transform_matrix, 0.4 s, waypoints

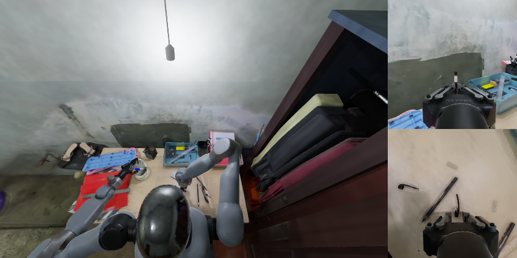R 292 -15 18, 0 0 -100, 88 -48 0, 25. L 475 348 186, 90 -41 -14, -42 -90 -4, 6. Camera -62 -65 1238, 62 -2 -79, 0 -100 2
right matrix: 0.484 0.875 -0.002 0.292 0.875 -0.484 -0.003 -0.015 -0.004 0.000 -1.000 0.018; gripper: 0.025
left matrix: 0.112 -0.425 0.898 0.475 -0.101 -0.904 -0.415 0.348 0.989 -0.044 -0.144 0.186; gripper: 0.006

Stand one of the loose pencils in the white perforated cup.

right matrix: 0.484 0.875 -0.001 0.293 0.875 -0.484 -0.002 -0.014 -0.002 0.000 -1.000 0.012; gripper: 0.000
left matrix: 0.113 -0.424 0.898 0.474 -0.101 -0.904 -0.415 0.349 0.988 -0.044 -0.145 0.179; gripper: 0.019
